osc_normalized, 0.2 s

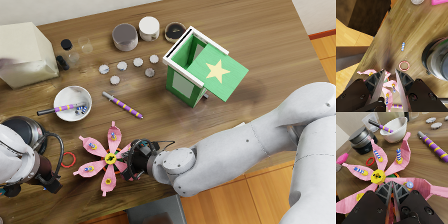R 270 37 44, 43 57 -70, 48 -80 -36, 0. L 255 210 132, -12 -8 -99, 80 58 -15, 23. Camera 142 -34 870, 26 -11 -96, -27 -96 4

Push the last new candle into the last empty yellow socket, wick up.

[0.000, 0.000, 0.000, 0.000, 0.000, 0.000, 1.00, -0.014, 0.088, -0.027, -0.149, -0.143, -0.034, 0.42]
